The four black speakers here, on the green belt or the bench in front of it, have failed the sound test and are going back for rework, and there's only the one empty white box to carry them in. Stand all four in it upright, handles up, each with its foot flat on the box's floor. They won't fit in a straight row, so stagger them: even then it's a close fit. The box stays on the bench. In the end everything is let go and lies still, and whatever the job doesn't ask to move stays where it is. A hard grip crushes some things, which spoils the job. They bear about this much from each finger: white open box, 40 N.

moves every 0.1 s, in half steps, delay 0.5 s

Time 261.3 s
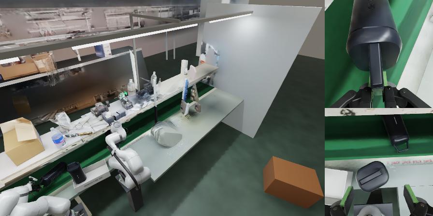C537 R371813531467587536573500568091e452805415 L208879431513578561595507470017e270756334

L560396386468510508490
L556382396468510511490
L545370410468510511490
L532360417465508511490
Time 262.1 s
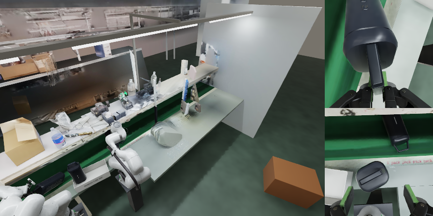C537 R371813531467587536573500568091e452805415 L219860403512593534590505456017e310757329

L499398458472500503490
L496386460472500503490
L498408468477498503490
L495434476484496502490
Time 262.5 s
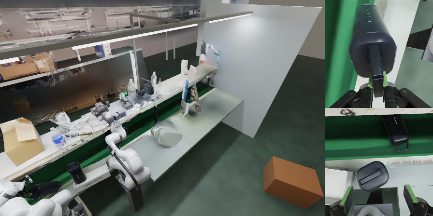C537 R371813531467587536573500568091e452805415 L221842397507597523587505450017e322763326

L498462484489496500490
L503480491490496499490
L505486491491496497490
L505486491491496497490
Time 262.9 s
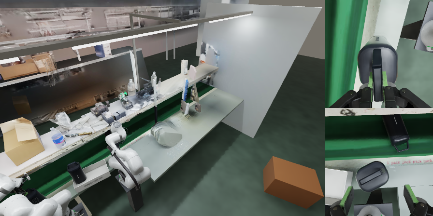C537 R371813531467587536573500568091e452805415 L222829393505599513585502447017e323763327

L503486491491496497490
L497488492492498500490
L494492494
L496496496
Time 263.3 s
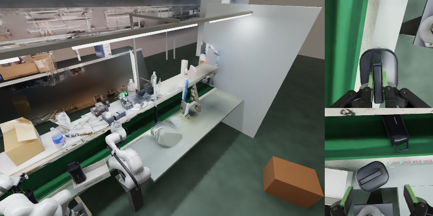C537 R371813531467587536573500568091e452805415 L221825391504599511585503447017e324763327

hold
hold
hold
hold
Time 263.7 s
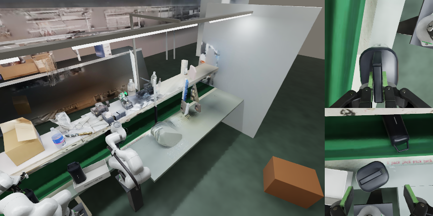C537 R371813531467587536573500568091e452805415 L222823391505600508586500448017e323763328

hold
hold
L524494515503504500490
L550486532506510500490
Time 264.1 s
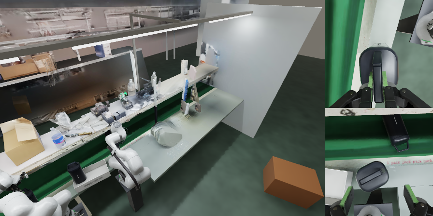C537 R371813531467587536573500568091e452805415 L221822390505600506586499448017e323762328

L556484534506510500490
L572480544510512498490
L582480551510512498490
L590480556511514497490
L572488544510510498490
L572488544510510498490
L576488545510512496490
L586484552510514496490
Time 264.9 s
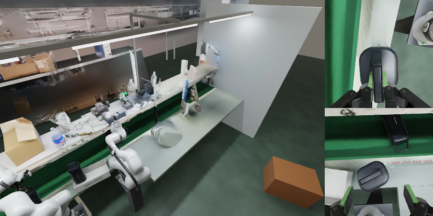C537 R371813531467587536573500568091e452805415 L227819394505600506583499444017e324764326

L567488543510510496490
L569488544510510496490
L572488547510510496490
L583484552510510496490
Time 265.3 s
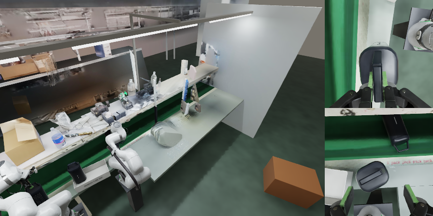C537 R371813531467587536573500568091e452805415 L237816400506600507579500438017e325768322

L566488544510508496490
L569488544508508494490
L570486545508508494490
L580484552508510494490
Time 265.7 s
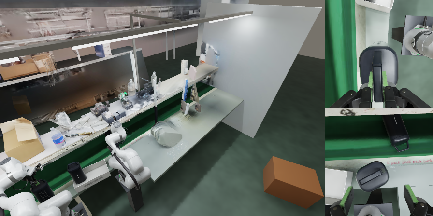C537 R371813531467587536573500568091e452805415 L247813406508599508575500433017e326770320

L563486544508506494490
L565484545508506494490
L569482547508506491490
L579478554508508491490
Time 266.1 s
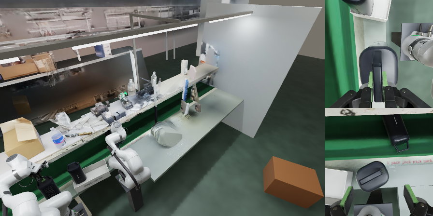C537 R371813531467587536573500568091e452805415 L257811412509599509571500429017e325772318

L563482544507504493490
L563484547507504493490
L565486551508504491490
L575486561507506490490
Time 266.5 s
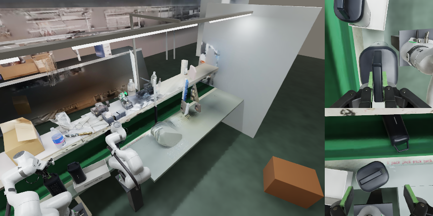C537 R371813531467587536573500568091e452805415 L267809418510599510567501426017e324772316

L556488551507504490490
L556488560507504490490
L558490567508502491490
L568490576510502490490
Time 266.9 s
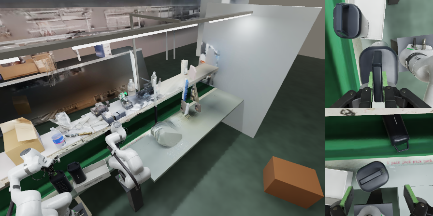C537 R371813531467587536573500568091e452805415 L277807424511599511564501423017e322772315

L551492565508502491490
L552494567507502490490
L555494572507502490490
L565492582508502489490
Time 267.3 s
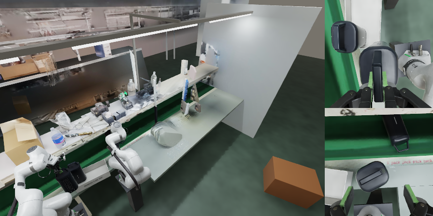C537 R371813531467587536573500568091e452805415 L287806428513598511560501420017e321772315

L549492570507500490490
L548492574507498490490
L548494580505498491490
L553494587505500491490
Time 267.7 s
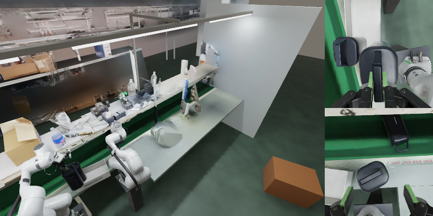C537 R371813531467587536573500568091e452805415 L296806435515598511557501418017e319769317

L544494578505498491490
L533492576507498493490
L523492572506496494490
L515492568506496494490
